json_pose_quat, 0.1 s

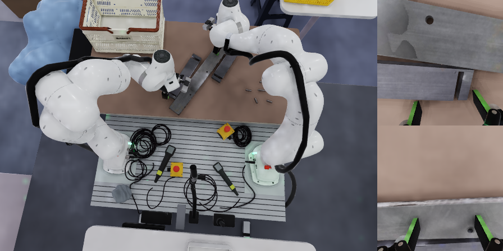R 590 -123 15, -1 -1 -100, 86 -51 0, 88. L 316 150 9, -1 0 -100, -98 17 1, 88. Camera -184 13 1182, 25 1 -97, 7 -100 1
{"right": {"position": [0.590, -0.123, 0.015], "rotation": [0.001, 0.870, 0.493, -0.004], "gripper": 0.088}, "left": {"position": [0.316, 0.150, 0.009], "rotation": [0.003, 0.642, -0.766, -0.002], "gripper": 0.088}}

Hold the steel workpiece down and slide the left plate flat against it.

{"right": {"position": [0.592, -0.124, 0.006], "rotation": [0.001, 0.869, 0.494, -0.006]}, "left": {"position": [0.326, 0.140, 0.007], "rotation": [0.003, 0.642, -0.767, -0.002]}}
